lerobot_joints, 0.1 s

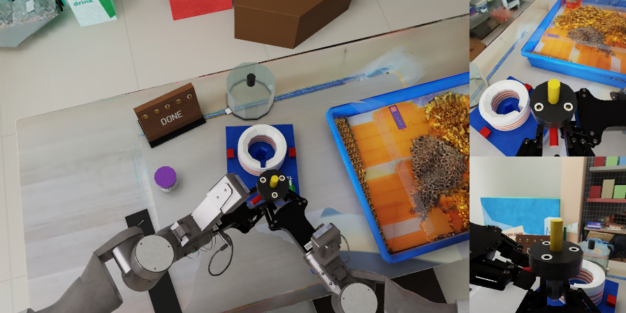R joints -9 52 -53 -118 17 -19 -44, 374 -118 147, 95 31 1, 31 -95 0, 20. L joints -63 44 87 -119 -64 25 1, 360 -84 175, 26 -83 -50, -96 -29 -1, 27. Camera 160 26 985, 34 -11 -93, -31 -95 0
{"right_j1.pos": -9.3, "right_j2.pos": 51.7, "right_j3.pos": -53.5, "right_j4.pos": -118.1, "right_j5.pos": 16.7, "right_j6.pos": -19.1, "right_j7.pos": -44.0, "right_grip.pos": 28, "left_j1.pos": -62.6, "left_j2.pos": 44.5, "left_j3.pos": 87.3, "left_j4.pos": -118.6, "left_j5.pos": -64.2, "left_j6.pos": 25.1, "left_j7.pos": 1.3, "left_grip.pos": 39}

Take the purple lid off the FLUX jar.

{"right_j1.pos": -9.3, "right_j2.pos": 51.9, "right_j3.pos": -53.4, "right_j4.pos": -118.0, "right_j5.pos": 17.0, "right_j6.pos": -19.1, "right_j7.pos": -44.1, "right_grip.pos": 0, "left_j1.pos": -63.6, "left_j2.pos": 48.9, "left_j3.pos": 86.6, "left_j4.pos": -121.6, "left_j5.pos": -64.9, "left_j6.pos": 25.4, "left_j7.pos": -0.2, "left_grip.pos": 45}
